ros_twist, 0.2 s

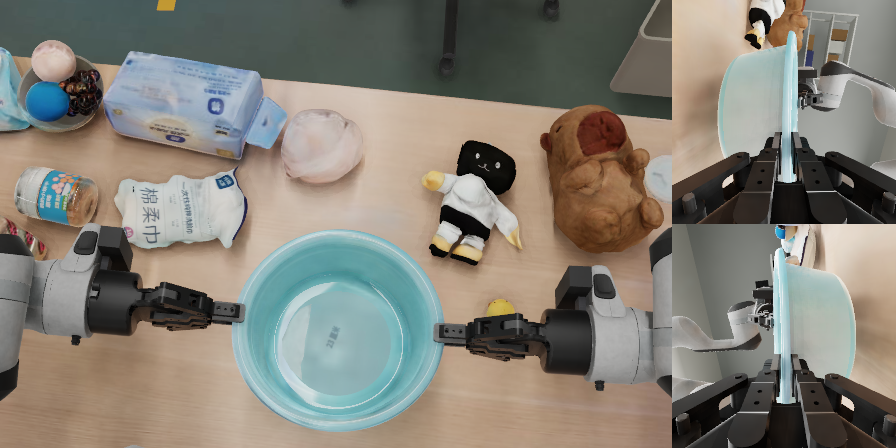R 278 -85 134, -10 99 -10, -11 -11 -99, 9. L 257 177 134, 9 -99 -10, 13 -9 99, 9. Camera 142 27 1020, 27 5 -96, 18 -98 0

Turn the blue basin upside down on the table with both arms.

right_twist: {linear: {x: -0.061, y: -0.020, z: 0.029}, angular: {x: 0.28, y: 0.45, z: -0.04}}
right_gripper: {position: 0.000}
left_twist: {linear: {x: -0.062, y: -0.015, z: 0.030}, angular: {x: -0.39, y: 0.39, z: 0.05}}
left_gripper: {position: 0.000}
